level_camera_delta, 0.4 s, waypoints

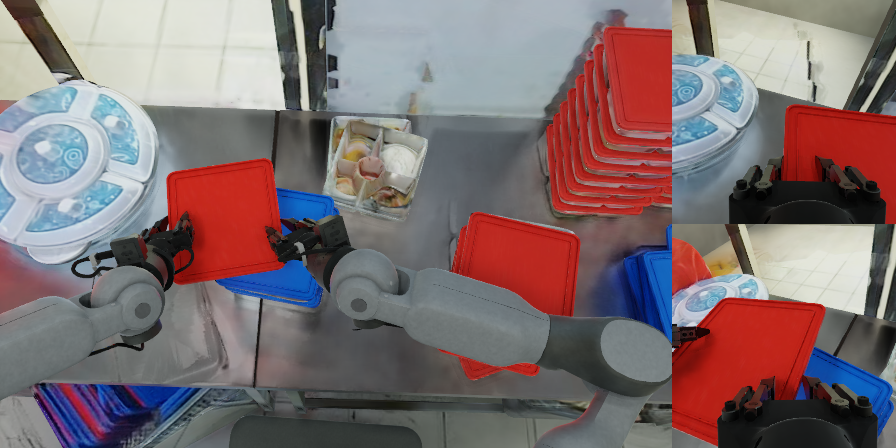R -110 973 430, -51 64 57, 83 19 53, 33. L -292 974 448, -3 64 77, 97 -16 18, 38. Camera 1261, 0 91 41, 100 0 0

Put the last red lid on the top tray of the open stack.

R512502508498503499498 L527502516500506499498
